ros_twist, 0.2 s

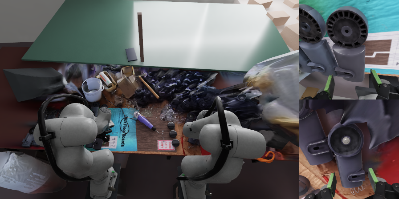R 303 -351 59, 0 0 -100, -41 -91 0, 68. L 217 389 49, -34 31 -89, -8 -95 -30, 77. Camera -175 -25 1260, 55 3 -83, 4 -100 -1

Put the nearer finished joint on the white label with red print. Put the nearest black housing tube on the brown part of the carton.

right_twist: {linear: {x: 0.002, y: 0.001, z: -0.070}, angular: {x: 0.00, y: 0.00, z: 0.00}}
right_gripper: {position: 0.068}
left_twist: {linear: {x: -0.011, y: 0.011, z: -0.029}, angular: {x: 0.00, y: 0.00, z: 0.00}}
left_gripper: {position: 0.077}
